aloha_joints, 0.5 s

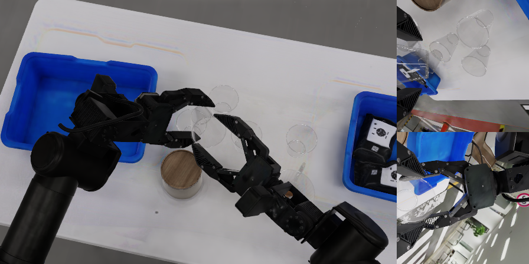R joints -31 -34 61 -95 -5 -4 1, 492 85 218, 56 82 -11, 72 -42 55, 69. L joints -18 22 -10 -95 145 20 68, 525 98 186, 39 -66 -64, 71 -22 67, 72. Camera 149 24 1138, 34 8 -94, 22 -98 0
[-0.313, 0.387, -0.168, -1.660, 2.523, 0.343, 1.192, 0.69, -0.544, -0.592, 1.070, -1.662, -0.094, -0.077, 0.025, 0.66]

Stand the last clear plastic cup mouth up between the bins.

[-0.329, 0.441, -0.160, -1.598, 2.503, 0.446, 1.139, 0.75, -0.533, -0.621, 1.066, -1.717, -0.099, -0.052, 0.017, 0.59]
